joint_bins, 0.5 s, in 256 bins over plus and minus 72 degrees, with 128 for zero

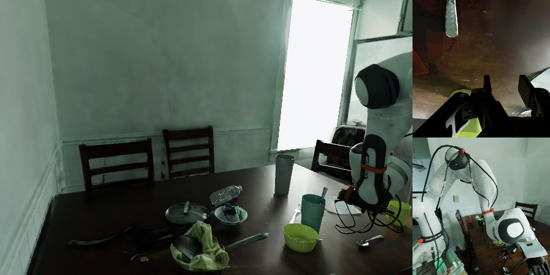R joints -35 39 -32 -123 -35 179 83, 593 246 66, 48 -11 -87, 25 97 1, 39. Camera -563 163 573, 75 62 -22, 64 -77 2

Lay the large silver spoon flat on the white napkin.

119 124 138 117 135 127 130 139
